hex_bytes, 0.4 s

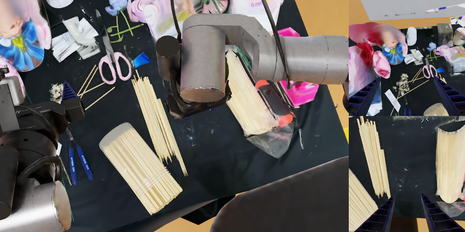R 51 915 208, -1 100 -1, 94 1 34, 50. L -244 765 211, -15 58 80, 98 -3 21, 103. Camera 1009, 0 98 21, 100 0 0

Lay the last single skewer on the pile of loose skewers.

7E78627A07F68017FC84B800800800800800800000
